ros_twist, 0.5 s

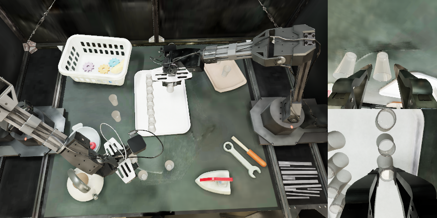R 170 -56 52, 17 1 -99, 4 -100 0, 25. L -130 101 39, 22 -39 -89, 87 50 -1, 52. Camera -295 -3 842, 41 -2 -91, -5 -100 0

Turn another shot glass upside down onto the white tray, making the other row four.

right_twist: {linear: {x: 0.000, y: -0.002, z: 0.000}, angular: {x: 0.01, y: 0.00, z: 0.00}}
right_gripper: {position: 0.046}
left_twist: {linear: {x: -0.002, y: -0.002, z: 0.002}, angular: {x: 0.00, y: 0.00, z: 0.00}}
left_gripper: {position: 0.034}
